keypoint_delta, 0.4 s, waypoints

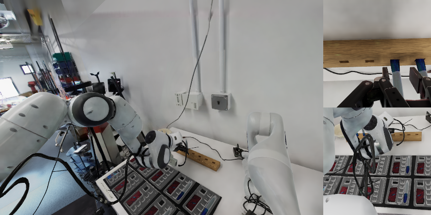R 62 576 724, 51 69 52, -71 -1 71, 37. Camera 644, -5 34 94, 99 16 0

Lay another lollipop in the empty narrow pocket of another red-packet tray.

R511516513499501499499503498
